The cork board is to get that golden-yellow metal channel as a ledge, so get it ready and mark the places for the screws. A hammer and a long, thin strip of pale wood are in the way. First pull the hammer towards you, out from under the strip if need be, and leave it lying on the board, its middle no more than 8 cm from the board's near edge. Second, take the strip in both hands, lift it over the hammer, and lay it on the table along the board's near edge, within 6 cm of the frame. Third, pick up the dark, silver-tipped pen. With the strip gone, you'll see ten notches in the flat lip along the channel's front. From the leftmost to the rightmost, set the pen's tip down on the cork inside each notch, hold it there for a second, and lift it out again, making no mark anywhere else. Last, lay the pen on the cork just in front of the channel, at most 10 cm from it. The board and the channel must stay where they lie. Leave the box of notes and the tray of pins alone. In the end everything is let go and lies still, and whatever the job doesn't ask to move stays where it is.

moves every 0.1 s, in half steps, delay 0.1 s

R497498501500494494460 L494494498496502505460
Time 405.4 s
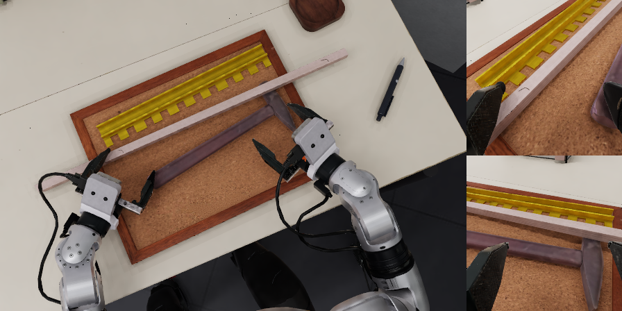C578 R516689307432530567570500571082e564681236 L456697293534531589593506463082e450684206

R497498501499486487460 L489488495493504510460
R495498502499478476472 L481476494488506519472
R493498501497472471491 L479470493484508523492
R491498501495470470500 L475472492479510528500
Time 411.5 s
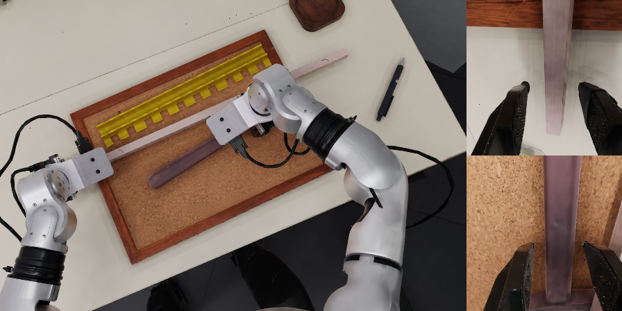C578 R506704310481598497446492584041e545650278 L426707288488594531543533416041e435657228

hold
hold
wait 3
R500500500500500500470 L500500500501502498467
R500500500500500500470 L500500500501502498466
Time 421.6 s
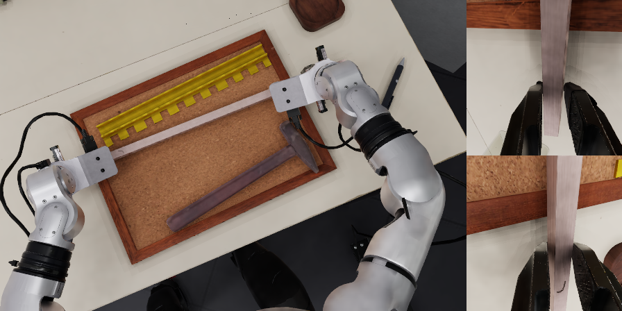C578 R533705333484591538465459584018e558650274 L426707288482594529540534415017e435657229

R500500500500500500490
R502476496 L502478494
R504454491 L504454491
R513442473498500499490 L514440471499500502490
R519438460496502500490 L518432458499500502490
R520460443490500498490 L528452444496500500490
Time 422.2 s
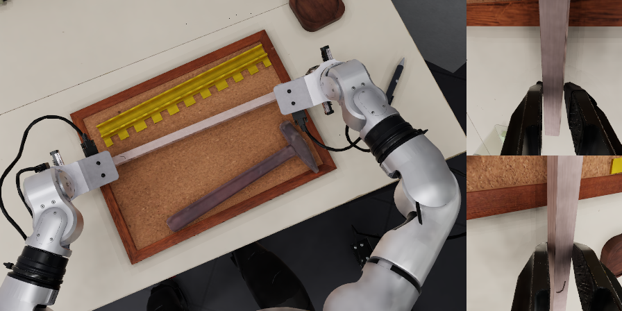C578 R536699329486592536463462585018e562646272 L429702283484596525540529413017e433655227

R522482438488500497490 L530470439494500500490
R521494446488500497490 L528484444494498498490
R523496447490500498490 L527486442494498498490e484472471
R524496443488500497490 L527488440494498498490e485468474
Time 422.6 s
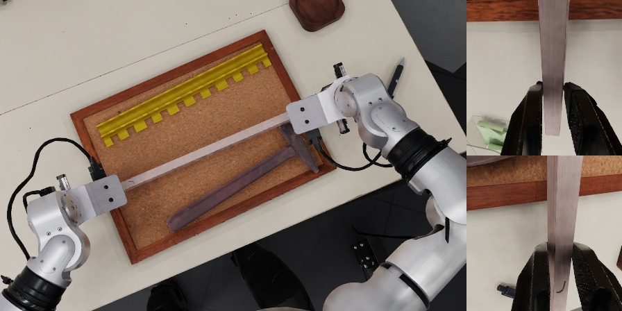C578 R540696318488595528461470587018e569641267 L434699271487598517542521412017e430652221

R523496445490500498490 L529490441494498498490
R528496444489500495490 L530494439493498497490
R527498442488500497490 L531492437493498497490
R523500445488500497490 L527494440493498497490
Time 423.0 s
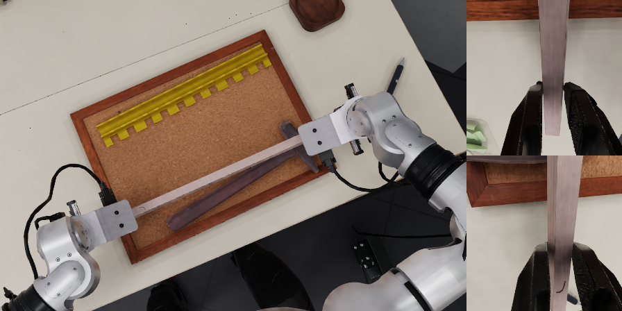C578 R546696307491597521459477589018e573636261 L440698259489599510543514411017e428648218

R526502444488500497490 L528494438493498497490e494476484
R526504439486500496490 L530494434491498496490e495476487
R527504442489500495490 L529496432489496495490
R526514444489500495490 L529508436491496496490
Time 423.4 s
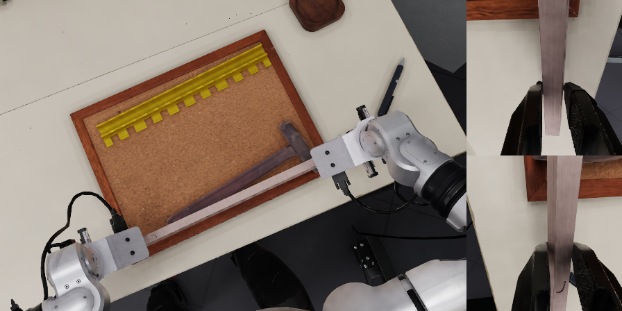C578 R550696298493599514458484589018e575631257 L445698249492600504544507410017e427645215

R524522449489500495490 L526514444493498497490
R521524455490500498490 L520516452494498498490
R513530475494502500490 L510522476
R506532492 L502526494
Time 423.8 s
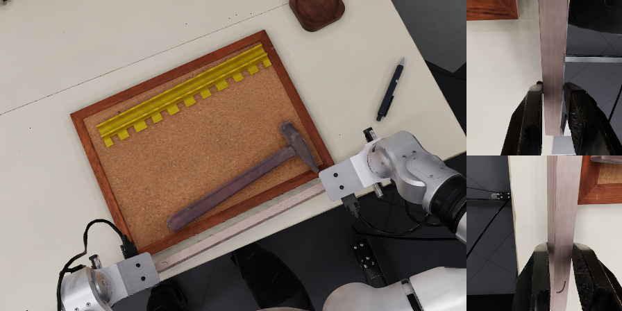C578 R554699288496600507457492590018e576627253 L450701237496600495546497411017e427648213

R504534500 L500526506505500504490
R506528500 L498522510507500505490e502510505
R506522500 L498518510507500505490e502504505
R505522498 L500516504
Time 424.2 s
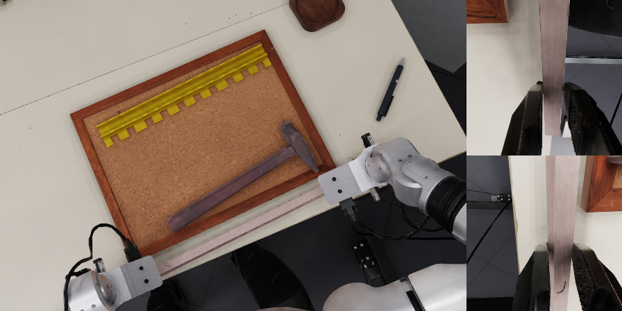C578 R554703288495600507457492590018e576629254 L450705236496600495546498411017e427651212

R506520500 L500516506
R504520500 L500516506
R505520498 L500514506
R504514500 L497508507
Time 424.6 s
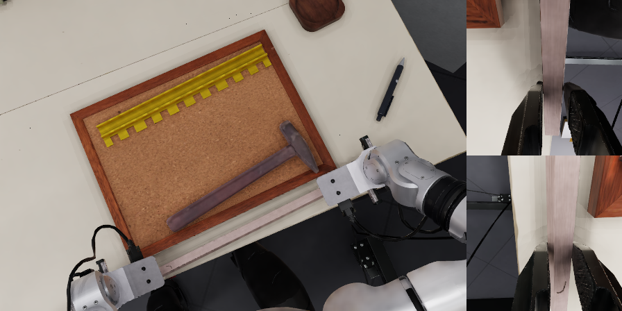C578 R554707288495600506457492590018e576631255 L450709236496600495547498412017e428653213

R504508500 L496502509506502502490
R504504500 L497500507
R504504500 L497500507
R504504500 L497498507
